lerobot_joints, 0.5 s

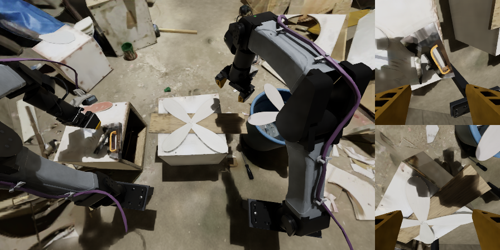R joints 22 137 128 -84 -3 62, 419 -103 127, -6 3 -100, -65 -76 2, 85. L joints 39 103 74 -74 9 47, 225 428 126, -8 -25 -96, -11 -96 26, 68. Camera 59 0 600, 39 11 -92, 12 -99 -6
{"right_j1.pos": 22.0, "right_j2.pos": 137.2, "right_j3.pos": 128.4, "right_j4.pos": -83.6, "right_j5.pos": -2.7, "right_j6.pos": 62.2, "right_grip.pos": 92, "left_j1.pos": 38.6, "left_j2.pos": 103.0, "left_j3.pos": 74.0, "left_j4.pos": -74.0, "left_j5.pos": 8.6, "left_j6.pos": 46.5, "left_grip.pos": 73}

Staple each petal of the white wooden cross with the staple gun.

{"done": true}
